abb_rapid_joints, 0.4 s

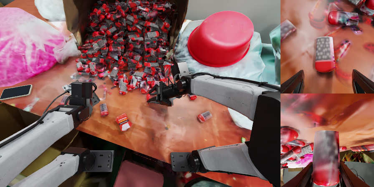R joints 12 95 49 -27 -48 112, 278 -44 71, 4 76 -64, -100 5 0, 37. L joints -5 70 24 -10 -28 -33, 276 287 56, 54 43 -72, 61 -79 -1, 69. Camera 54 1 555, 45 1 -89, 0 -100 0
T_ROB_R: MoveAbsJ [11.9,94.8,48.9,-27.3,-47.7,112.3], vmax, fine, tool0;
T_ROB_R: g_MoveTo 37.4;
T_ROB_L: MoveAbsJ [-4.8,70.0,24.3,-9.5,-28.1,-33.2], vmax, fine, tool0;
T_ROB_L: g_MoveTo 68.6;

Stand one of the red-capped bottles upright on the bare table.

T_ROB_R: MoveAbsJ [12.3,95.0,48.8,-27.3,-49.3,112.2], vmax, fine, tool0;
T_ROB_R: g_MoveTo 27.0;
T_ROB_L: MoveAbsJ [-4.7,69.9,24.0,-9.3,-28.9,-33.9], vmax, fine, tool0;
T_ROB_L: g_MoveTo 68.0;
